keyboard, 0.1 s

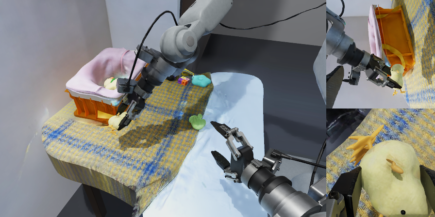R -139 491 514, -59 79 -19, -29 1 96, 55. L 118 411 374, -45 16 88, 13 99 -11, 88. Camera 601, 0 65 76, 100 0 0

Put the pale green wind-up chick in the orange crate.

R> r25 w11 k1 e3 l2 x41
